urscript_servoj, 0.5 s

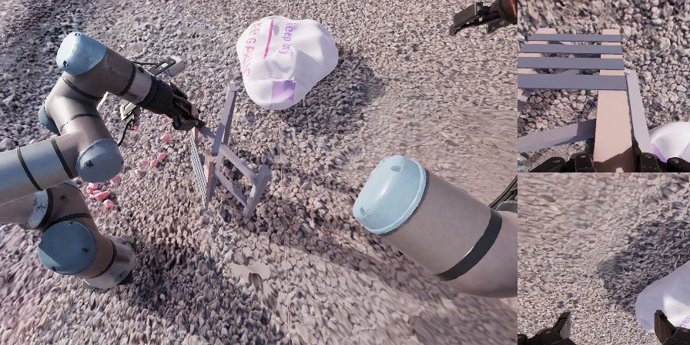R joints 44 -126 108 -92 -69 -40, 374 -533 425, 49 2 -87, 1 100 3, 88. L joints 30 -114 129 -136 -98 14, 293 150 287, 12 -53 -84, 97 24 0, 37. Camera -188 24 894, 45 -3 -89, -10 -100 -2
servoj([0.7758, -2.2019, 1.8925, -1.6100, -1.2085, -0.7023]) # right
rq_move(0) # right
servoj([0.5168, -1.9961, 2.2541, -2.3783, -1.7157, 0.2472]) # left
rq_move(146) # left

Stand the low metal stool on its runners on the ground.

servoj([0.4992, -1.9754, 2.2213, -2.3450, -1.6929, 0.2336]) # left
rq_move(255) # left
